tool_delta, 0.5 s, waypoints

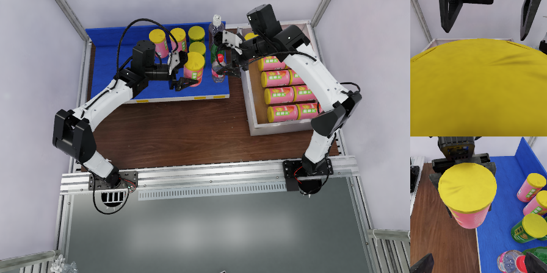R 41 700 506, -80 59 7, 5 -6 100, 89. L -51 762 498, 94 29 15, 15 4 -99, 68. Camera 1031, -1 95 32, 100 1 0

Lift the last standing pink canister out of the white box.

R399621479497500510496 L461366383570500481490
